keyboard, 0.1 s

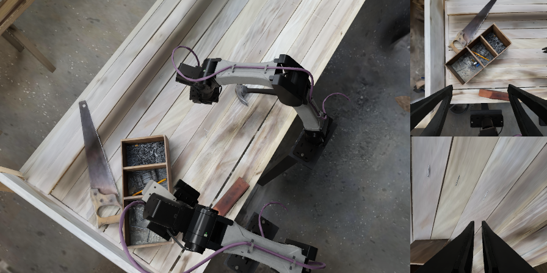R -15 1096 448, -10 99 3, 99 10 -7, 12. L -104 855 50, -40 88 27, 55 0 83, 90. Camera 1169, 0 96 27, 100 0 0

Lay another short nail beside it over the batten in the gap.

R> f2 s14 q1
